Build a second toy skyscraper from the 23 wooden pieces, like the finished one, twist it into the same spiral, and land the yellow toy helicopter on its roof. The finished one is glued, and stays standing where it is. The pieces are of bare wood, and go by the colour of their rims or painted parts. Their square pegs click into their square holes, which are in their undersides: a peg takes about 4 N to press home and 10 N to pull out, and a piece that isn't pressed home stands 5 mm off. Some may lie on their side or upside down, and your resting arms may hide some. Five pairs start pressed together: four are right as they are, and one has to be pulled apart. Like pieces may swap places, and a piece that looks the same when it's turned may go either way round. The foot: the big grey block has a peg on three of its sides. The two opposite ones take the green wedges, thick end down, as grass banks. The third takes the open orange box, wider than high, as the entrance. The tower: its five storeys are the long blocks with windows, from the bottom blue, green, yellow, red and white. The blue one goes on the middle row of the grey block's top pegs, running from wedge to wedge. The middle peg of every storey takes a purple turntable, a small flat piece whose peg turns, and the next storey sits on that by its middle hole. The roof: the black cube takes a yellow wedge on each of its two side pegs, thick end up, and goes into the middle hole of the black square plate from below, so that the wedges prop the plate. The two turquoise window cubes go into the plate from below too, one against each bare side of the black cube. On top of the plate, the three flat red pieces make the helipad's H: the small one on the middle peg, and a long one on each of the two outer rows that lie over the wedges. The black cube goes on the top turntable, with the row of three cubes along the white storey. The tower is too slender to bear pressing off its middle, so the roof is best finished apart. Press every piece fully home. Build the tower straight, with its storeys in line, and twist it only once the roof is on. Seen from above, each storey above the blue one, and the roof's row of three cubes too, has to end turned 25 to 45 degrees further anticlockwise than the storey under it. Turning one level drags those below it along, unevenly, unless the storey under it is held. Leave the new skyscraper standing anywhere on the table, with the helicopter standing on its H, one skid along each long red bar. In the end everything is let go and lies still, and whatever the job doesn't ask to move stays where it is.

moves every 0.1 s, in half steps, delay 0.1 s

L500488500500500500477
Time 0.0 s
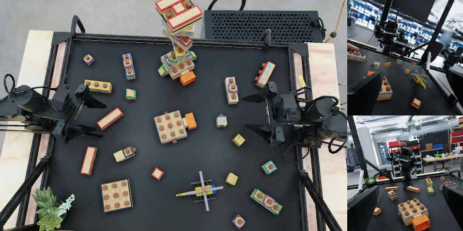C574 R547687308401489503501516599080 L445688303598494482481464409080

L500476500500500500477
L500468500500500500486
L500482500
L499494502
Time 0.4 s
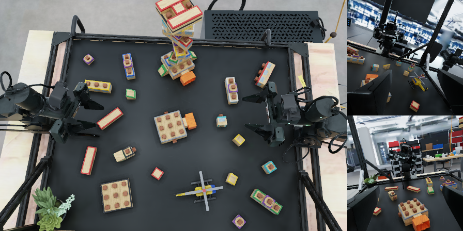C574 R547687308401489503501516599080 L445683303598494482481464409058

hold
hold
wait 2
L502504501
L506510502498498508500
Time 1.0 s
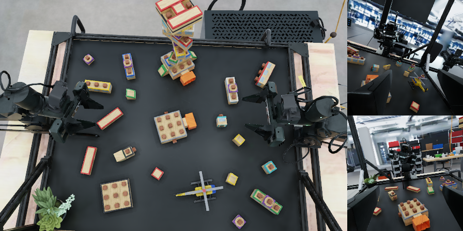C574 R547687308401489503501516599080 L445683303598494482481464409058

L511522505497496520500
L514534510494494530500
L515542512492494537500
L517552513492492546500
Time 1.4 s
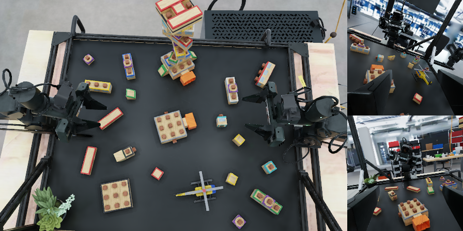C574 R547687308401489503501516599080 L447688304599508485490460409058

L517560515493490550500
L512568518494486556500
L508572519493486558500
L501574519495484561500
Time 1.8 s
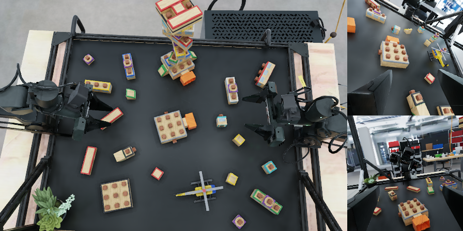C574 R547688308401489503501516599080 L450701307590543491512456411058

L495574517496484563500
L487574519498484564500
L483572518498484564500
L478564519499484560500
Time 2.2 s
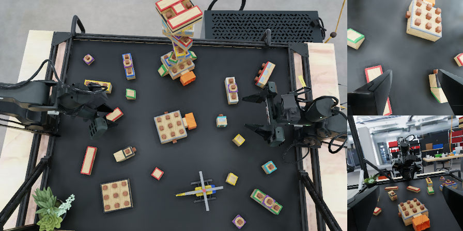C574 R547688308401489503501516599080 L448717311562578498540466415058

L475558516500486556500
L474552514501488552500
L474544514504488547500
L476534512504490540500
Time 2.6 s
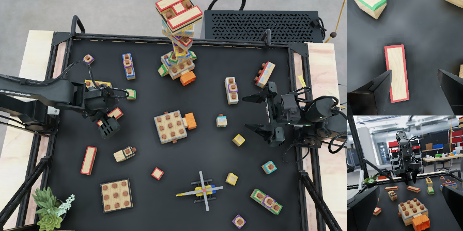C574 R547688308401489503501516599080 L443728314529596503558485420058

L481528510504492532500
L486520507502496523500
L493510504500498515500
L496504501500498506500
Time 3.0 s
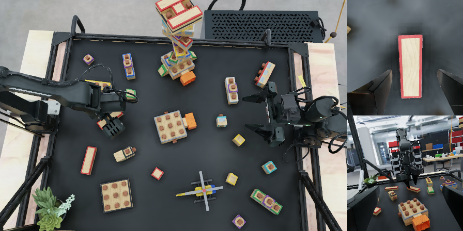C574 R547688308401489503501516599080 L439733316508599506563500422058

hold
hold
hold
hold
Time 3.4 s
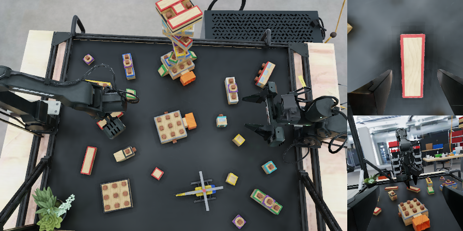C574 R547688308401489503501516599080 L439734316506600506563501423058

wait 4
L499504502
L502508501
L502508501
L500508500
L500510500
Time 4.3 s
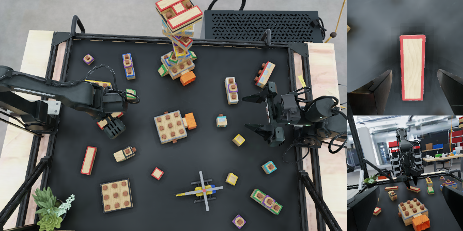C574 R547687308401489503501516599080 L439735316507600507563501423058

L500510500
L500510500
L500510500
L500510500
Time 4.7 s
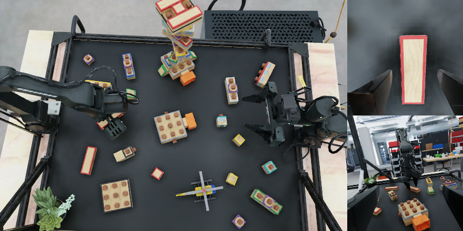C574 R547687308401489503501516599080 L439737316506600507564501423058

L500510500
L498510499
L500510500
L502506499
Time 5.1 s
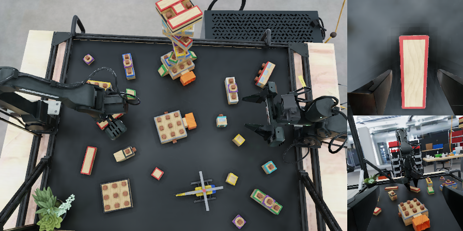C574 R547687308401489503501516599080 L439739316506600507564501423058

hold
hold
hold
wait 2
L500500500499498498460
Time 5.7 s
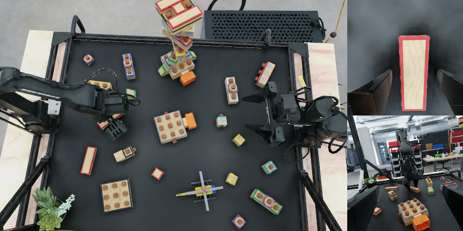C574 R547687308401489503501516599080 L439739316506600507564501423058

L500500500499500498460
L500500500500500500460
L500500500500500500469
L500500500500500500469
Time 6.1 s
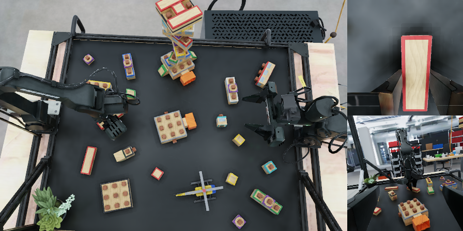C574 R547687308401489503501516599080 L439739316507600506564501423031

L500500500500500500469
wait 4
L499488502
L500476500
L502468501
L500470500
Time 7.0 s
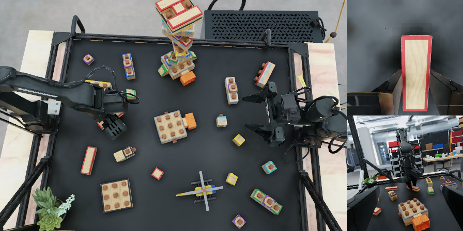C574 R547687308401489503501516599080 L439737316507600506564500423031

L500470500
L500470500
L500470500
L502478501
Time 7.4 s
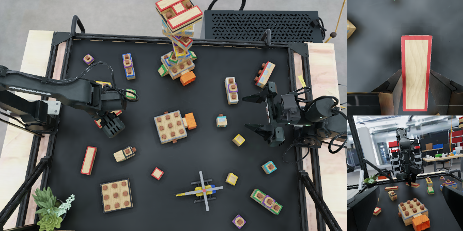C574 R547687308401489503501516599080 L439731316507600506564500423031

L500480500
L500474500
L500468500
L500470500
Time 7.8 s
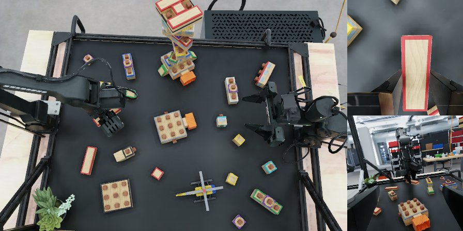C574 R547687308401489503501516599080 L439726316507600506564500423031

L500470500
L500470500
L502470501
L502480501
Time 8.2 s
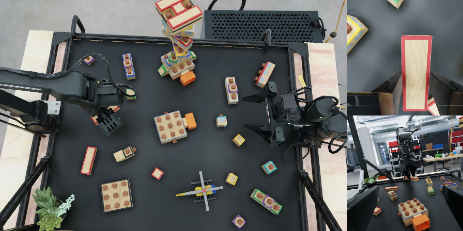C574 R547687308401489503501516599080 L439720316507600506564500423031

L500490500
L500498500
hold
hold
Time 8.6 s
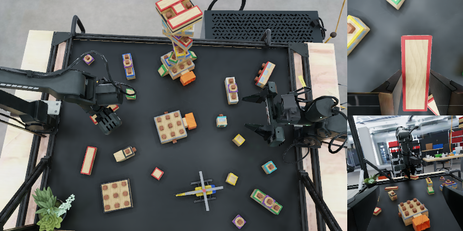C574 R547687308401489503501516599080 L439718316507600506564500423031

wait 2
L506500493501502498490
L519504476500508500490
L534506447500516500490
L546508417500524500490
L550514389500530500490
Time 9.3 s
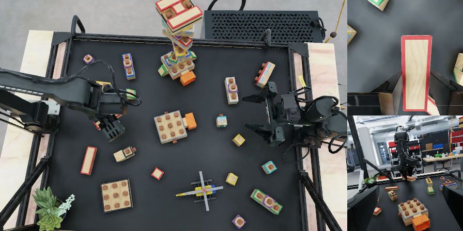C574 R547687308401489503501516599080 L444719309508600506557500418031

L544520369500532500490
L532524353500534500490
L513530346500534500490
L497532353500532500490
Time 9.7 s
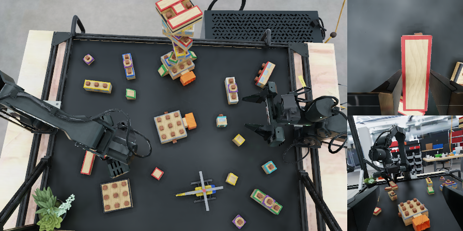C574 R547687308401489503501516599080 L451723282509600504537501407031

L484530370500526500490
L481524400500520500490
L485518438500512500490
L494506476
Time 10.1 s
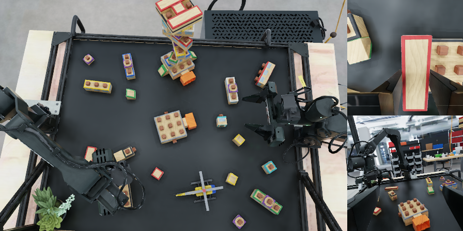C574 R547687308401489503501516599080 L449729259509600503521501402031

L499500496
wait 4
L498506499
L498510499
L498512499
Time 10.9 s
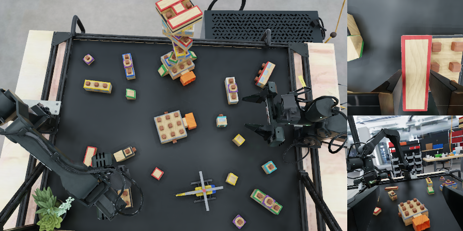C574 R547687308401489503501516599080 L448730257510600502520501402031

L498512501
L498512501
L498510499
L498508499
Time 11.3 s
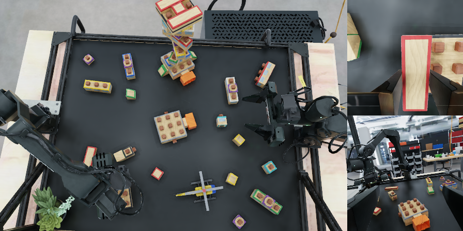C574 R547687308401489503501516599080 L448732257510600502520501402031

L498508499
L500506500
L499506502
L500506500
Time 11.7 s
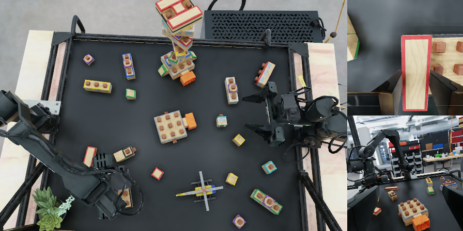C574 R547687308401489503501516599080 L448733257510600502520500402031

L498508499
L501508498
L500510500
L500508500
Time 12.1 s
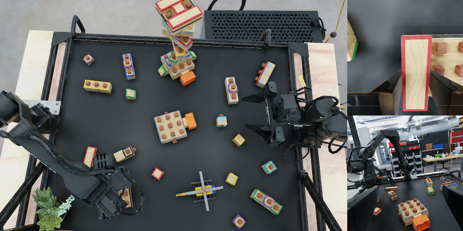C574 R547687308401489503501516599080 L448734257510600502520501402031

L500506500
hold
L498504499
L498504499
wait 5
L500506500
L500510500
L498512501
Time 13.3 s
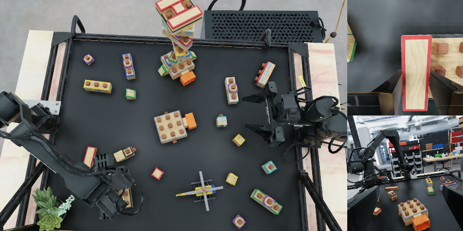C574 R547688308401489503501516599080 L448735257510599502520500402031

L498514501
L499514502
L498514501
L498514501
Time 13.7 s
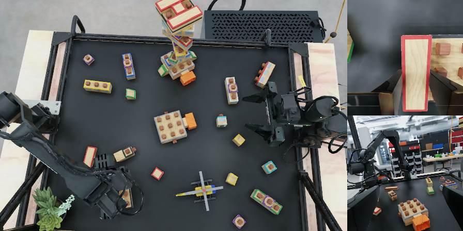C574 R547688308401489503501516599080 L448736257510599502520500402031

L498512501
L497512503
L498500501
L497490503
L498496501
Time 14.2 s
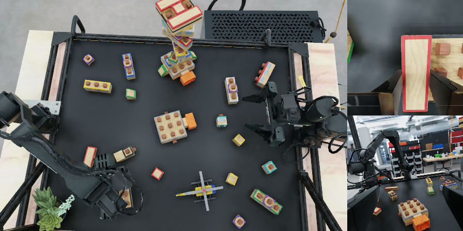C574 R547688308401489503501516599080 L448736257510599502520500402031

hold
hold
hold
L500498500499500502514
L500500500499498502506
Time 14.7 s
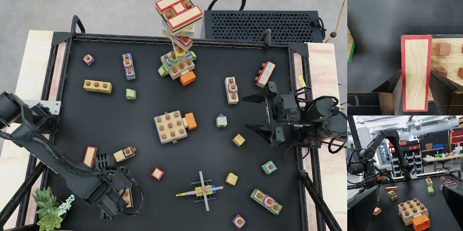C574 R547688308401489503501516599080 L448736257510600503520501402031

hold
hold
hold
hold
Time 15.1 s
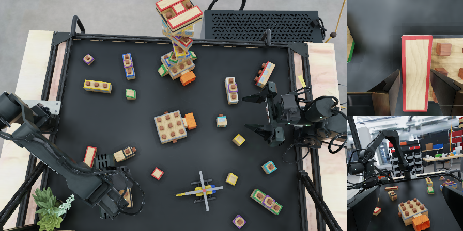C574 R547688308401489503501516599080 L448736257509600502520501402037

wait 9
L499488502
L500476500
L498468501
L498468499
L500470500
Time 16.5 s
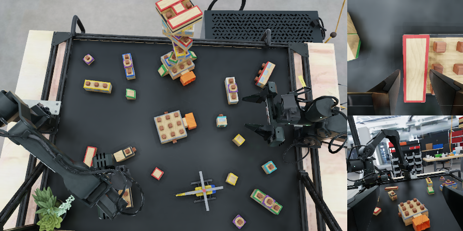C574 R547688308401489503501516599080 L448731257509600503520501402037

L500472500
L500482500
L501492498
hold
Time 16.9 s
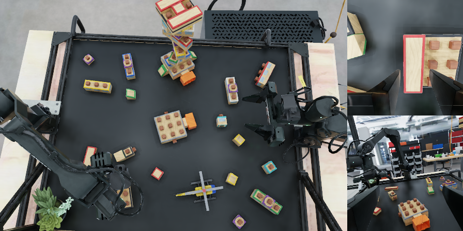C574 R547688308401489503501516599080 L448727257509600502521501402037

hold
hold
hold
L497502505499496502500
L489504518495484505500
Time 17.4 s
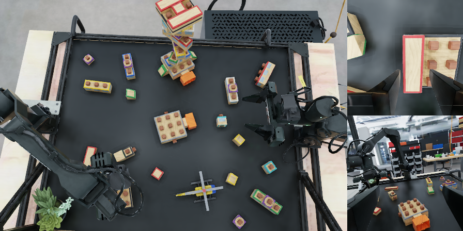C574 R547688308401489503501516599080 L448727257509600502521500402037

L479506534490466508500
L469508546484450512500
L461512554479438515500
L451514560478430519500
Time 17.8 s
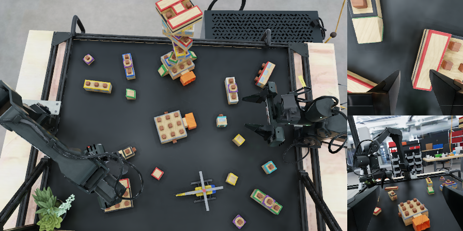C574 R547688308401489503501516599080 L444728264503600496546495411037

L444518556478426521500
L441518551477424523500
L441520543478428521500
L445520535480434522500
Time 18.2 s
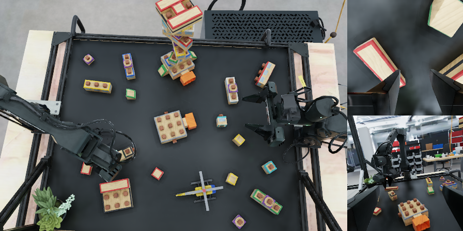C574 R547687308401489503501516599080 L433731275495598481585494447037

L452518527483444518500
L464512518486456515500
L477508510491474510500
L491504504497490503500
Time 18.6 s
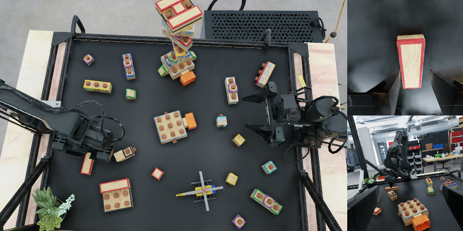C574 R547687308401489503501516599080 L424734280493595468598501481037

L498502499
hold
hold
hold
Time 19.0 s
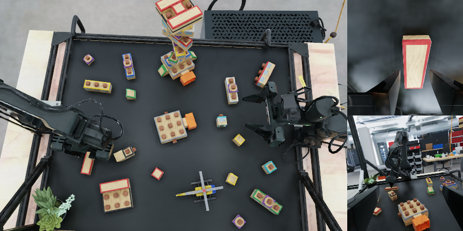C574 R547687308401489503501516599080 L423734280493594467599501483037

L502504499500500500520
L501508496500500500520
L501506498500500500513
L496508499
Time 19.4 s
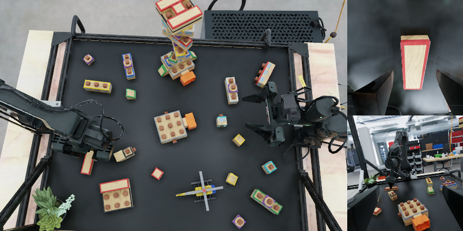C574 R547687308401489503501516599080 L424735279494594467599501483055

L499510498
L499510496
L499510498
L497512497
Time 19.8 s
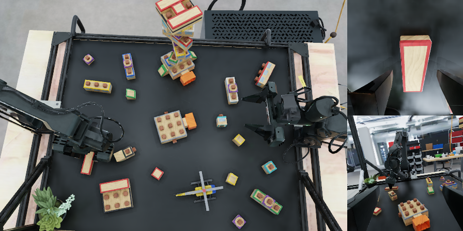C574 R547687308401489503501516599080 L424736279493594467599501483056

L499512498
L499510498
L499510498
L497510497
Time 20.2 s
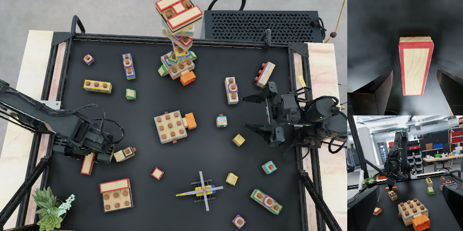C574 R547687308401489503501516599080 L424738278493594467599501483056

L499508498
L500504500
hold
hold
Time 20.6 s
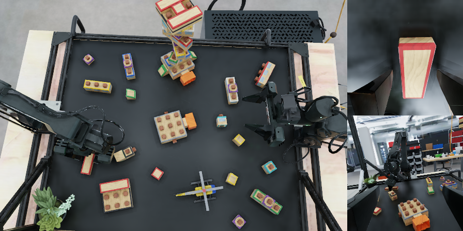C574 R547687308401489503501516599080 L423739278493594467599501483056

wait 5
L500500500500500500460
L498500501500500500460
L500500500500500500460
L500500500500500500469
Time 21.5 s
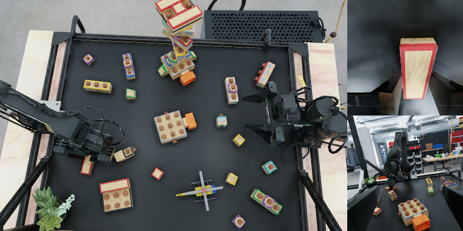C574 R547688308401489503501516599080 L423739278493594467599501483031

L500500500500498500469
L500500500501500498469
hold
hold
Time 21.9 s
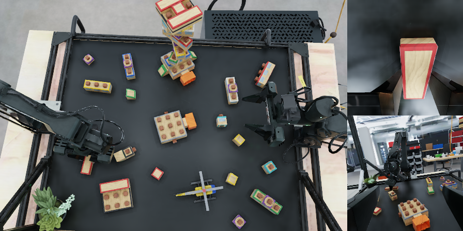C574 R547688308401489503501516599080 L423739278494594467599501483031

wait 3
L500488500
L500476500
L502470501
L501470498
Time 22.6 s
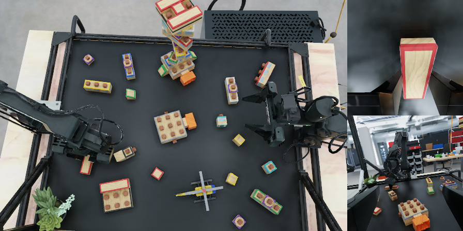C574 R547688308401489503501516599080 L423737278494594468599501483031

L502468499
L500468500
L500480500
L502494501
